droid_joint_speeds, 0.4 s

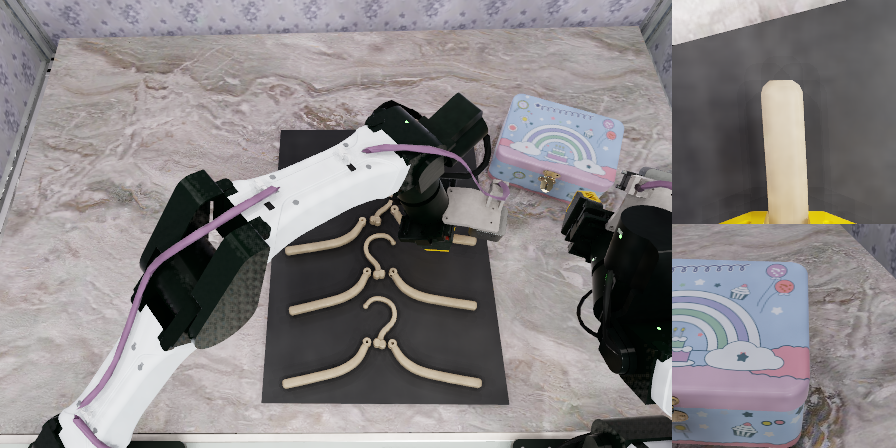R joints 4 58 14 19 23 10, 307 -349 124, 85 -34 -40, -36 -93 2, 53. L joints -50 141 123 -56 17 52, 308 -142 43, -7 -38 -92, -97 24 -3, 11. Camera 1 -1 704, 44 2 -90, 0 -100 -2

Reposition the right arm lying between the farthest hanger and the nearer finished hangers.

[0.00, 0.00, 0.00, 0.00, 0.00, 0.00, 0.43, 0.00, 0.06, -0.04, 0.03, 0.00, 0.00, 1.00]
